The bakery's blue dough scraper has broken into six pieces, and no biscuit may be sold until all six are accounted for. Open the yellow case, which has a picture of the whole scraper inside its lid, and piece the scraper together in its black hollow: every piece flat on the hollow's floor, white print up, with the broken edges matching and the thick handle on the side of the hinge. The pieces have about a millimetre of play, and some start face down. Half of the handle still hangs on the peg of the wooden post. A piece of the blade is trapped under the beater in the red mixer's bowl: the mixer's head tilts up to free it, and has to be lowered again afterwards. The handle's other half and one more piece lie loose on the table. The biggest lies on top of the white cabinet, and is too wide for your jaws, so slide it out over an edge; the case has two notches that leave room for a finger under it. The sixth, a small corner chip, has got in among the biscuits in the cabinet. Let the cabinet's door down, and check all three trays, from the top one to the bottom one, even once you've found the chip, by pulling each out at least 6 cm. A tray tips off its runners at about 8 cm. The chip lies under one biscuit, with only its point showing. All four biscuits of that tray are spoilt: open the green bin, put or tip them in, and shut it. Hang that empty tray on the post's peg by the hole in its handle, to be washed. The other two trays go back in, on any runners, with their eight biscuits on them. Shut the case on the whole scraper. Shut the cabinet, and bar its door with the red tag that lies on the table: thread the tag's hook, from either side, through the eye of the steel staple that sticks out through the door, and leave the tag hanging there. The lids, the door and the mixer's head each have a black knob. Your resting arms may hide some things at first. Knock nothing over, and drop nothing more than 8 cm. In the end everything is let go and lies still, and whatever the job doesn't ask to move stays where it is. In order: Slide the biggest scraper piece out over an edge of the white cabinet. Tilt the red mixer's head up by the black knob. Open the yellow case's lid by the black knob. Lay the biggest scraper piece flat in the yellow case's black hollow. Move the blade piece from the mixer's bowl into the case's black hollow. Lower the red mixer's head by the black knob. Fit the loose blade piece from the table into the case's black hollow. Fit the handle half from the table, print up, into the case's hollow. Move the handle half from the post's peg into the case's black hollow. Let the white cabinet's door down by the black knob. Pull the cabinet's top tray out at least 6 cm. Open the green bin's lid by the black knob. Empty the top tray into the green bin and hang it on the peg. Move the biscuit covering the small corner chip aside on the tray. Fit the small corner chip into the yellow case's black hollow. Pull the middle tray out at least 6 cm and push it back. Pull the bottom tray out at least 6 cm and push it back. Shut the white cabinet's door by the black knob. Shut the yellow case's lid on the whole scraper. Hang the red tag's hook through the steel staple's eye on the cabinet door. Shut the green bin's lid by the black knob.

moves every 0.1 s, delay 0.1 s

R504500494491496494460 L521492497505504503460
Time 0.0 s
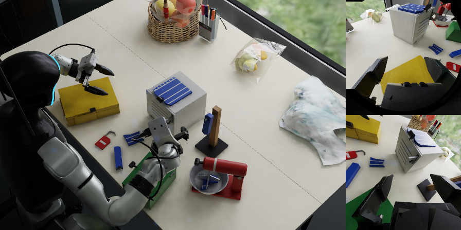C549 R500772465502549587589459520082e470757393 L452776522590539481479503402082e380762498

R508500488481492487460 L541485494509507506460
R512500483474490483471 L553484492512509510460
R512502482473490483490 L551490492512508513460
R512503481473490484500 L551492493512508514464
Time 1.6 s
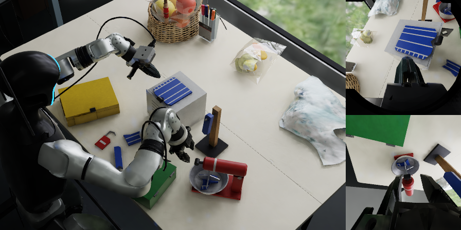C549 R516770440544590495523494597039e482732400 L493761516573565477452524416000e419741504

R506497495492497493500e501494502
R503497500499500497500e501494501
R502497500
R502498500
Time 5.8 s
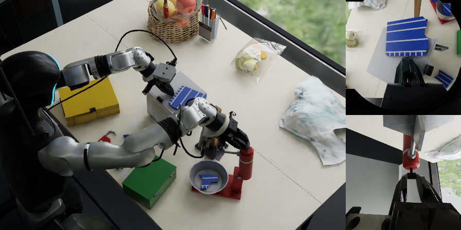C549 R553746432575564485520500598018e483718413 L504766501561577479448519417000e434734491

hold
hold
hold
hold
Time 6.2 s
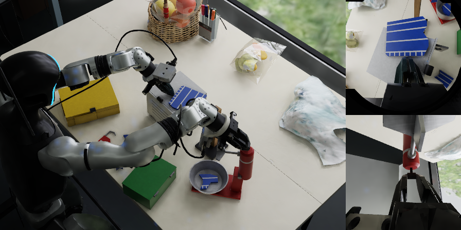C549 R553746432575564485520500598018e483718413 L504766501561577479448519417000e433734492

R500500499500500500519 L491485504502502502500
R500500499500500500519 L483469508504504504500
R500500499499501500513 L462464502511511510500
L446468490515517515500
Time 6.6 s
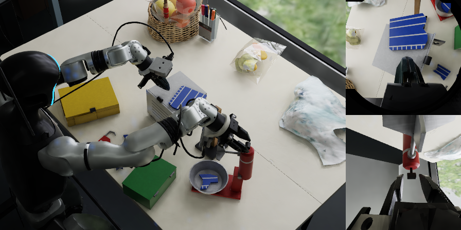C549 R553746432575564485519500598035e483718412 L497760504555581481444519420000e429732496

R487493506505498501500 L433487483518520519538
R474486514512495502500 L429506479516520521538
R464489530523489503500 L429520481515520521527
R461496540530486504500 L431526484514518520508e466489516
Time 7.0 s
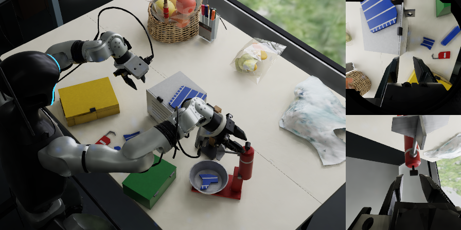C549 R547743433574567494517490598036e482718405 L472759500529595489423517439037e418728506

R461502544534485504495 L434531489515517520500e471488512
R462503547537485503495 L434537490514517522500
R465507546537486503500 L438542496514517522500
R467509544538487503500 L442544503515516522500
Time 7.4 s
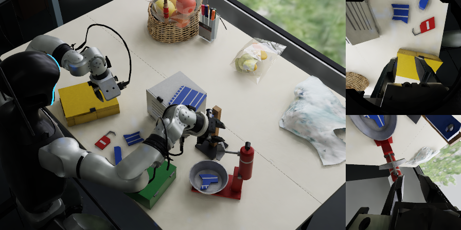C549 R535749447568566532504453588031e479721395 L448772497501600505409503459037e409726510

R469510543538488503500 L465528505511510513500
R471510540538489503500 L487511503506504505500e502493499
R474509537538489503500 L501501502e502490498
R477509535537489503500 L502499500
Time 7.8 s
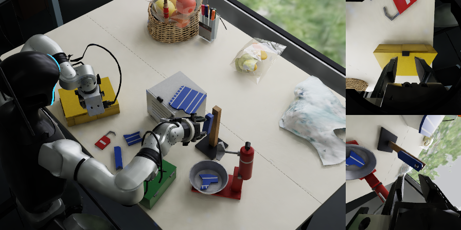C549 R524757461558548566497420560031e478727391 L439779499490598516406495467037e407726510

R478510534537488504500 L502500499
R480509531537488504500 L504499500
R484508526536489505500 L505498500
R485508524536489505500 L504499500
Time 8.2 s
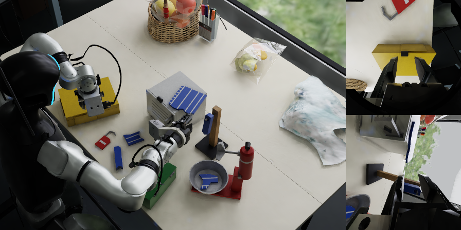C549 R515764473544517588497402520031e478737394 L439779498489598515406495467037e407724510

R492502514524493503500e497528512 L502499500
R499498504511497500500 Le500495499
R503492499504500498500
R501492501
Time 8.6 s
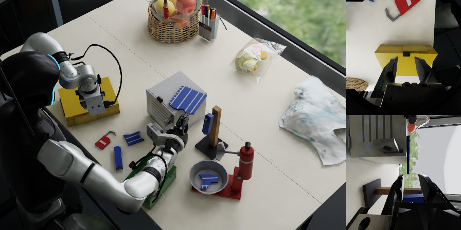C549 R514766477539501592500400502031e478745397 L440779498491598515406496467037e408724510

R500494501 L498501501
R500495500
R499497500
R499498501
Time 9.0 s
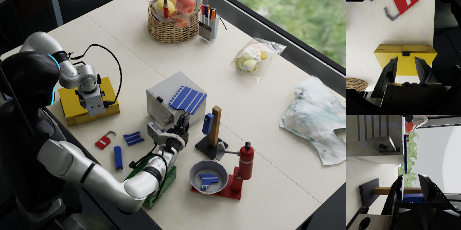C549 R514765477539500592499400500031e478745397 L439779498490598515406495467037e407723510

hold
hold
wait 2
R502507507 L500510502
R504513515 L499521503499500500500
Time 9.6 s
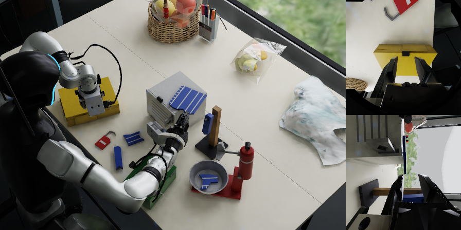C549 R514765478539499592500400499031e478746398 L439780499490598515406496466037e407724510

R507512518 L499518502
R509507516 L501508501
R510503514 L502502500
R509502514 L501502500
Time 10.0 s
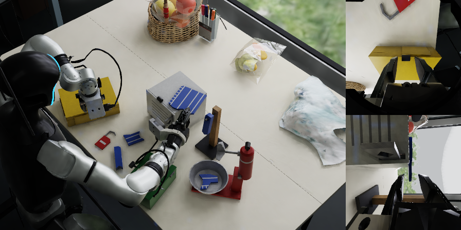C549 R516768484539498592500400499031e479749404 L439784499490599514406495466037e407726510

R506502509
R504502504
R502501502 L500501500500500500470
R501500502 L500500500500500500470
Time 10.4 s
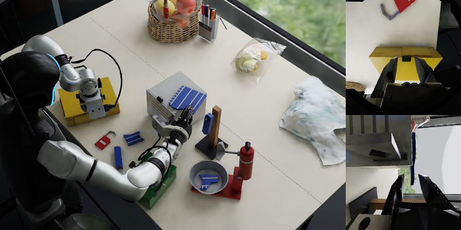C549 R517769486539499592500400499031e479749408 L439784499490599514406495466025e407727510

L500500500500500500483
L500500500500500500491
R500499502499499500469 L499491502503500501491
R500500501499499500469 L498483504507500503491
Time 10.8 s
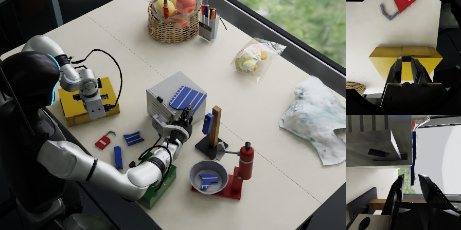C549 R517768487539500592499400500017e479749408 L439784500490598515406495466018e408725510

R500500500500500500484 L497473508511499504490
R500500500500500500495 L495470511512499505490
R500500500500500500495 L493467515513500505490
R500500500500500500495 L492467519514500505490
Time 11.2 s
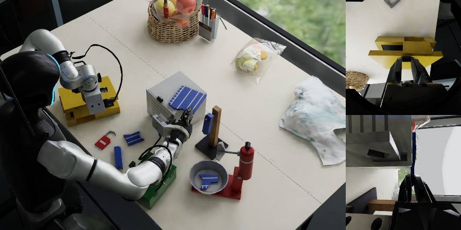C549 R517768487538500592499400500006e479749408 L438773503485595528406495465018e409717507

L490468523515500506490e495464488
L489470526515499506490e493466486
L487474530509499504490
L486478533504498502490
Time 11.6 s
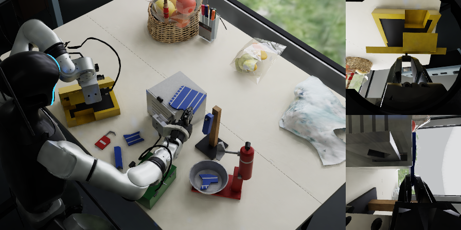C549 R517768487538500592499400500006e479749408 L435762511480587544406496466018e405707504

L486482535
L487484536
L486488538e473495498
L486491539e477497497
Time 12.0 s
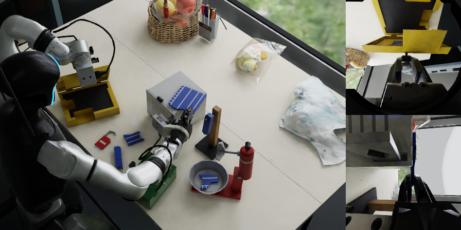C549 R517768487538500592499400500006e479749408 L430755524480587545407496465018e395704504

L485496539498500500490
L486499540496500499490
L486504540494500498490
L486507539493500498490
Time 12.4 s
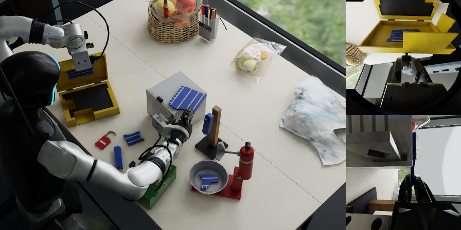C549 R517768487538500592499400500006e479749408 L425754537481589541407496465018e388705505

L489509533493500498490
L491510527494500498490
L493510522494500498490
L494510520495500497490
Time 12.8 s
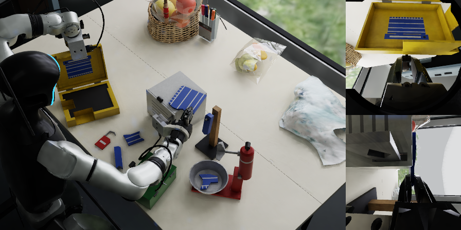C549 R517768487538500592499400500006e479749408 L421758549482592535406495465018e388708506

L495510518495500497490
L496511517495500497490
L497507512496500498490
L500502506498500498490
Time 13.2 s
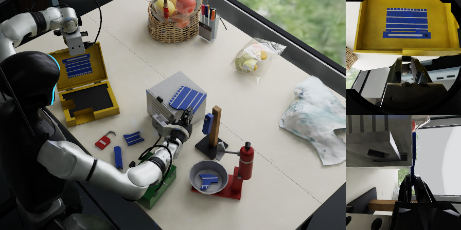C549 R517768487538500592499400500006e479749408 L419763555484594531406495466018e390710508

L502498501
L501498501
L501498501
L502498501
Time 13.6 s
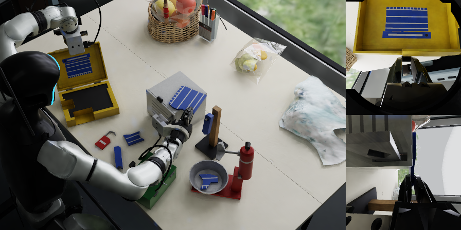C549 R517768487538500592499400500006e479749408 L419763555484594530406495466018e391711508

L501498500
L501499501
hold
R495487496500496500495 L501499500500499499519
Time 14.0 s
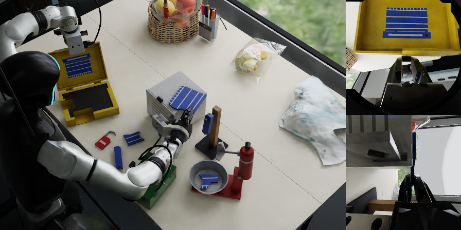C549 R517768487538500592499400500006e479748407 L419763555484594530406495466018e391711508

R489475491500492500495 L500499500500499500519
R470472487501481500495 L500500499500501500513
R453475487502473501495
R443485485502467501495 L506487491497504497500
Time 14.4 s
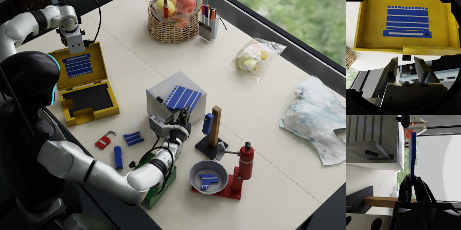C549 R510761482522501598498400502006e480743401 L419762555485594530406496465035e390710508

R439493482501466501495 L510473484495507494500
R441501480500466501495 L520468473491513487500
R445504478500467501495 L525473465488518482500
R448506478500468501495 L527481459486522479495
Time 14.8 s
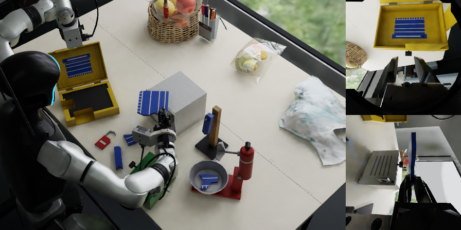C549 R489760476481500598498400500006e480740397 L424752548501597523403507476035e386709506

R452506477499469501495 L528486457486523477495
R454506477499468501495 L528492456486524477500
R456505478499468501495 L528495455487523476500
R474504485499480502495 L526499454487523475500
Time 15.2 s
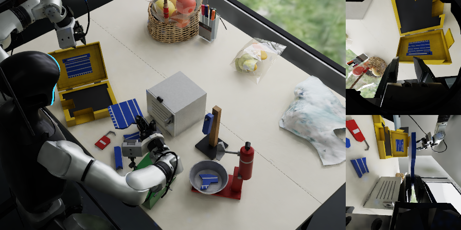C549 R472761469444500583497400499006e481739400 L432748534531595503405531498031e380711505

R490503492499491502495 L524501454487523475500
R499499497 L523504454486524475500
R501498499 L523503454486523475500
R501498500 L521504455487523475500
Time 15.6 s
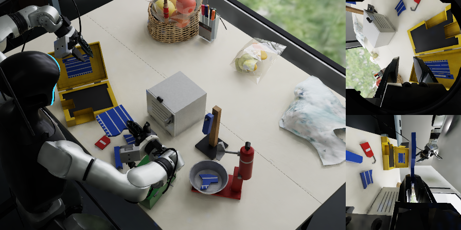C549 R469762467437501578498400500006e481740402 L439750520555580478420559513031e379714506

R501498500 L519505456487523475500
R502498500 L517505457487523475500
L516503461487522475500
L516501463488521475500
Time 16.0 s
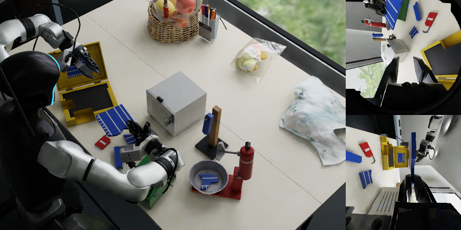C549 R470762467438500578499400499006e481740402 L445754505565556449445581520031e383718509

L515500466488521475500e518529510
L515497469488520474500e520533508
L516494471488520473500
L516490474489519473500
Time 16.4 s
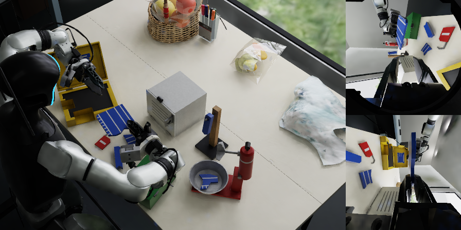C549 R470762467438500578499400499006e481740402 L451757493560526425475596514031e392729511

L514493477488519474500
L508495488493512484500
L501498498498504493500
L498497503
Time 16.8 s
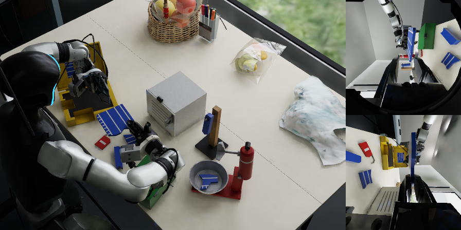C549 R470762467438500578499400499006e481740402 L455756487550506414498600506031e400736511

L499497500
L499497500
L499497500
L499498500
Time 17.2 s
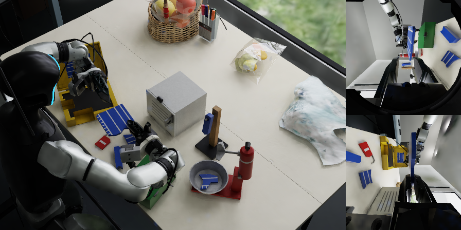C549 R470762467438500578499400499006e481740402 L455756487551506414498600506031e400736511

L499498499
hold
hold
hold
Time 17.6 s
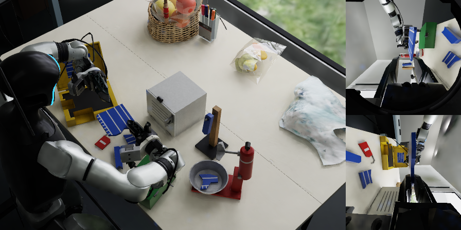C549 R470762467438500578499400499006e481740402 L454755487551505414499600505031e400737511

hold
L505508494
L509515487
L512513483
L512508482
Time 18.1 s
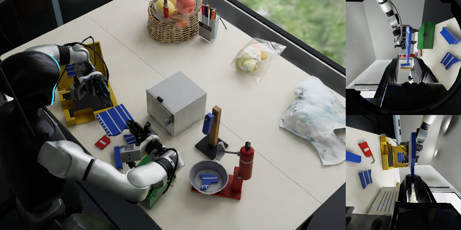C549 R470762467438500578499400499006e481740402 L456759484551506414498600505031e400739511

L511502483
L510500484
L507498489
L504498494
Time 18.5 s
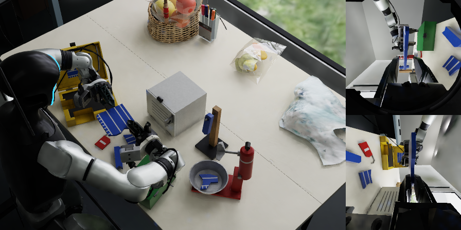C549 R470762467438500578499400499006e481740402 L460760478551506414498600506031e401740510

L502499497
L501499497
L501499497
L500499498
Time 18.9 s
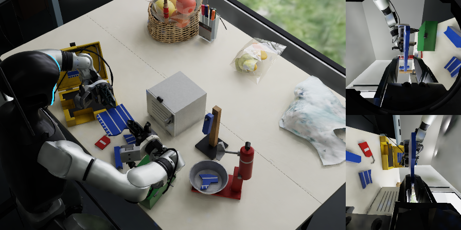C549 R470762467438500578499400499006e481740402 L460760478551506414498600505031e402741510

L500499499499501500469
L500500499500501500469
L500500500500501500483
L500501501501500500495
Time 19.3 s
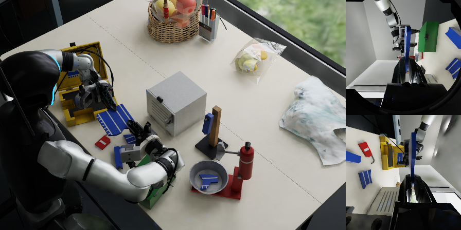C549 R470761467438500578499400499006e481740402 L460760477551505414499600504006e402741510

L500501500501500500495
L500500500501500500495
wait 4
R499501500499500500517
R500501500499500500517
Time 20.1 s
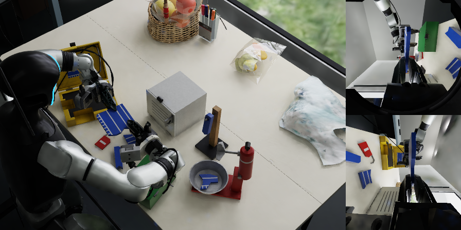C549 R470762467438500578499400499010e481740401 L460760478551506414498600506006e402741510

R505500493500501500512
R511501486
R516502481
R518502480
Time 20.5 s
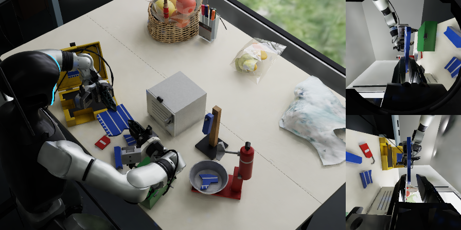C549 R472761464437498578501400498021e481739401 L460760478551506414498600506006e402741510

R512502486
R507502493
R503501498
R502501499
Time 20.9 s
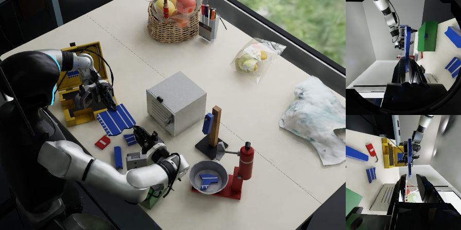C549 R474761460438499578500400499021e481739400 L460760478551506414498600506006e402741510

hold
hold
R514508495489505493539 L488506511500488502495
R526515490479510488539 L475512522501476504495
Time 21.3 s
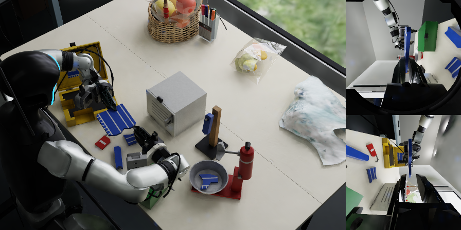C549 R476762460438504579497400502036e481737400 L459761479554507416497600506006e397740510

R533519486473514486525 L468512528501468505495
R533520485472515487506 L471507524501468503495
R533520485472515487500 L471508526502467503495
R533520485473515487500 L470510527502467504495
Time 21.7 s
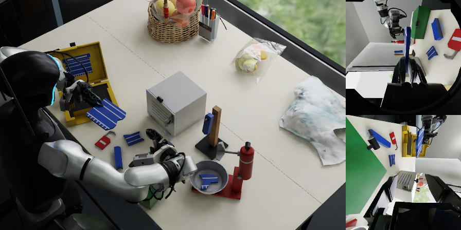C549 R488769454457542580481409538060e481731397 L446767490582514445486599505006e378734508

R533521485473515487500 L469511529502467504495
R535522485472516486500 L467514529502466505495
R535521484472516486500 L465515530502466506495
R535521483472517487500 L464517530502465507495
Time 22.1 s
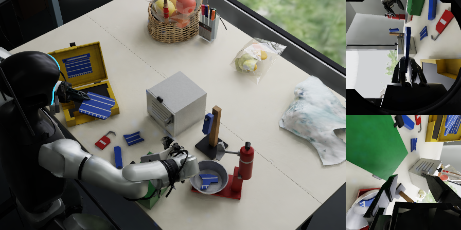C549 R501775448482574565476432570060e481727397 L434771501597520483480598501006e369726504

R534521483472516487500 L462518531502465507495
R535521483472516486500 L459520531502465508495
R534521483471516485500 L466526524502473507495
R535520483471516485500 L474530516501481506495
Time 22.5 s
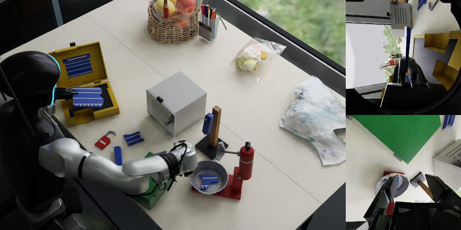C549 R513782441506593537482465592060e482725400 L423776511594525523476597494006e367725502

R536519483471516485500 L484523507500491505495
R537518481471516484500 L487513503500496505495
R528510483481512488500 L491507498499499504495
R515503489491507494500 L492506497499500503495
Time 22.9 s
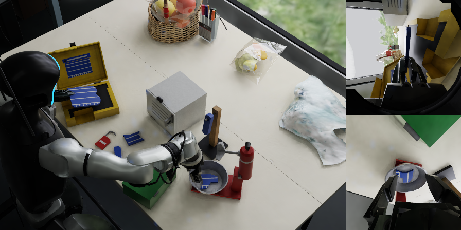C549 R523788437524597504493497600060e483727406 L421780514591526531475597493006e366729503

R506499494497503498500 L493506496499500503495
R503500498 L493506496499500503495
R502500499 L496504497
R502499500 L498502497
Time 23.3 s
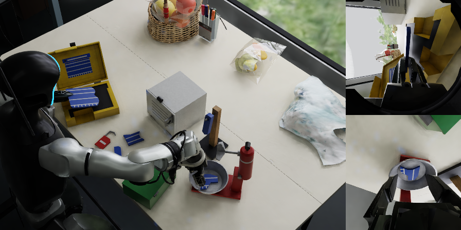C549 R524788436525597502496499600060e484728408 L420782514591528532473596492006e366729503

L499501498
hold
hold
hold
